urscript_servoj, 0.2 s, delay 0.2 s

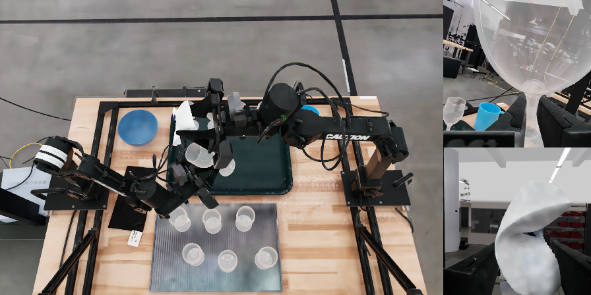R joints -1 102 106 11 -8 1, -12 87 536, -12 96 25, 99 11 2, 40. L joints -18 99 44 75 -52 -5, 1 22 293, 57 -80 19, -80 -49 33, 8. Camera -302 4 1047, 42 1 -91, -1 -100 -1
servoj([-0.0094, 1.7757, 1.8424, 0.1909, -0.1428, 0.0186]) # right
rq_move(128) # right
servoj([-0.3065, 1.7227, 0.7619, 1.3014, -0.9083, -0.0881]) # left
rq_move(230) # left

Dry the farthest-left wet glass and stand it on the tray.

rq_move(143) # right
servoj([-0.1136, 2.0697, 1.1535, 0.9131, -0.7490, -0.1554]) # left
rq_move(255) # left
